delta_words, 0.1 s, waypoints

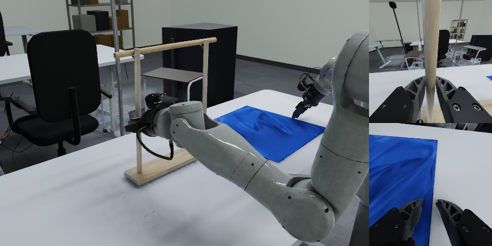R 482 530 1367, -42 84 35, 64 0 77, 34. L -145 381 920, -60 29 74, 78 5 62, 15. Camera 552, 0 38 92, 100 0 0

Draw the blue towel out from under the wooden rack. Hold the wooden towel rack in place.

R right 1 tipaway 0 open 1 L right 1 down 7 near 1 tipaway 0 close 15
